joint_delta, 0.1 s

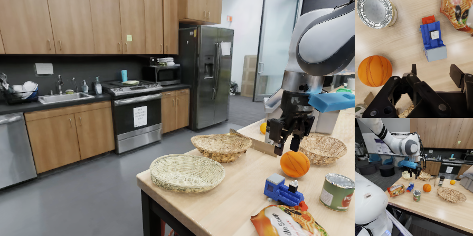R joints -1 -29 0 -153 2 127 0, 382 0 144, 1 2 -100, 4 100 2, 61. Camera 67 505 402, 84 -44 -31, -46 -89 1

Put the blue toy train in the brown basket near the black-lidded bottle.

R521520506469491547455519
